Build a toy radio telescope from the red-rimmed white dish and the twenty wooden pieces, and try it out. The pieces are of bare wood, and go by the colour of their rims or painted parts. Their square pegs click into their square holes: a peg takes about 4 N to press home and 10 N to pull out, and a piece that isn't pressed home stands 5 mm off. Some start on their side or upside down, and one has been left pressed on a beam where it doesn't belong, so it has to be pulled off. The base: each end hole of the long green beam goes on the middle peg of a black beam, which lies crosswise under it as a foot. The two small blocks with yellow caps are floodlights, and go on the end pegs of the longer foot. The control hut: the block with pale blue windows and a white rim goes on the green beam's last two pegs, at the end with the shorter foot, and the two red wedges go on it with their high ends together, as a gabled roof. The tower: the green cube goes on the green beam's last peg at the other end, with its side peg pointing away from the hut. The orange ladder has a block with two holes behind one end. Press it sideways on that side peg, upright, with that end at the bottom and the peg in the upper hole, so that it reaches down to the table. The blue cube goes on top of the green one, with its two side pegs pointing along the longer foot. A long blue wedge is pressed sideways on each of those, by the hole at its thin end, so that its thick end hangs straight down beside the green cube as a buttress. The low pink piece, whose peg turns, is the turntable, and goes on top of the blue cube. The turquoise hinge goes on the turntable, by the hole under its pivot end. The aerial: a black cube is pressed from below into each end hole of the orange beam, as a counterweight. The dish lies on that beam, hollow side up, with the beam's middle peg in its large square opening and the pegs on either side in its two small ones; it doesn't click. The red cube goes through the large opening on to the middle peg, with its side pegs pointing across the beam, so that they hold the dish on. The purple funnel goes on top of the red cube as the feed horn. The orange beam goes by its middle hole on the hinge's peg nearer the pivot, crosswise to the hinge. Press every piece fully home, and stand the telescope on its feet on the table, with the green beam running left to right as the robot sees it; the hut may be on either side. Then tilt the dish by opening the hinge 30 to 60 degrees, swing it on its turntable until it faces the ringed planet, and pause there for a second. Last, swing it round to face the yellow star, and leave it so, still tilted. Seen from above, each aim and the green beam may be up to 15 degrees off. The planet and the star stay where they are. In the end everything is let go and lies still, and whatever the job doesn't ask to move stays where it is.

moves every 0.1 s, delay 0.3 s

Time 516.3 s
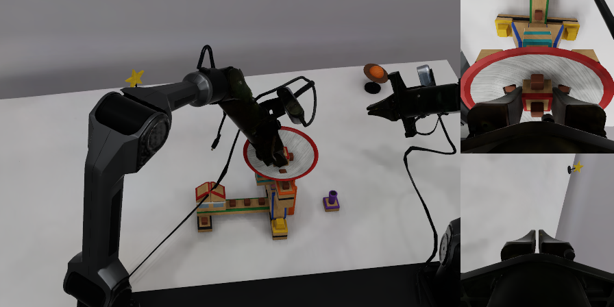C547 R574720494431557544465420549004 L522717454548588504488501599031

L500496501
L500497501
L500497501
L500497501
L500498501
L500497501
L500498502
L500498501
L501498501
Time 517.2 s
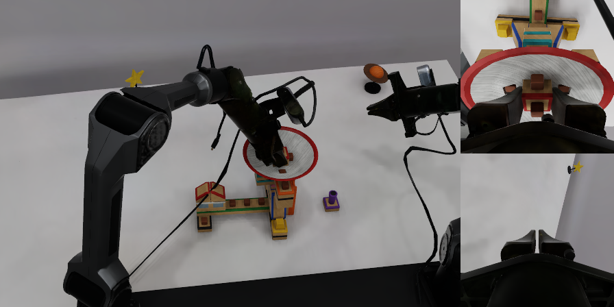C547 R574720494431557544465420549004 L522717454548588505488501599031

L501498501
L501498501
L501498501
L501498501
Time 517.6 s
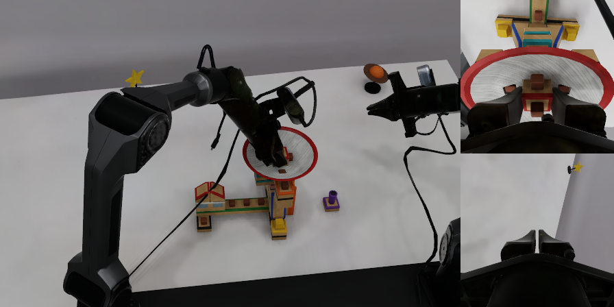C547 R574720494431557544465420549004 L522717454547588505488501599031

R500500500500500500540 L501498501500500499514
R500500500500500500540 L501498501500499499514
R500500500500500500537 L501498501500500499512
R500500500500500500518
R500500500500500500506 L499505499
L499505499
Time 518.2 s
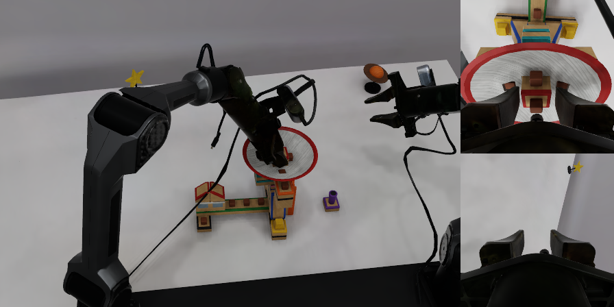C547 R574720494431557544465420549047 L522715454548587506487500599043

L500505499
L500505499
R498503494495502500500 L498498499
R495507489491503500500 L496490499
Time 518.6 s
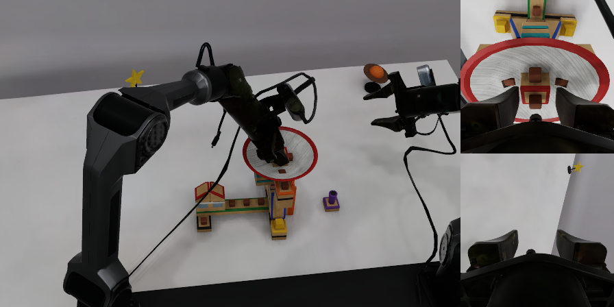C547 R574720494431557544465420549053 L522715454549587506487500599043

R492513480485505500500 L492478499
R490516474481506499500 L489467499
R490516473480506499500 L477467498501497500500
R491515475482506499500 L467473497501495500500
